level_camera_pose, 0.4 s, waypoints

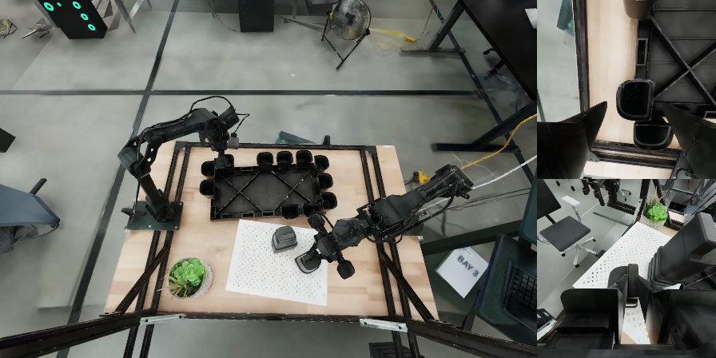R 129 684 79, -63 71 -32, -46 -1 89, 11. L -188 820 503, 8 100 1, 6 1 -100, 79. Camera 941, 0 90 43, 100 0 0
R532671270437571468454499589011 L453705376508600501506501400079

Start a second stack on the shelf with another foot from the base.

R533674270436570467455501589000 L452707376508600502506501400079
